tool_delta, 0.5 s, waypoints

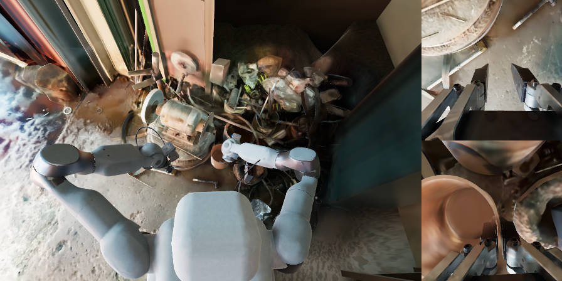R 142 1384 495, 8 97 21, 93 0 -37, 5. L -185 1234 375, 13 99 12, 67 0 -74, 29. Camera 1503, 2 92 40, 100 -2 0

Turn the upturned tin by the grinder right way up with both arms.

R501501506500500500521 L501502499500500500501
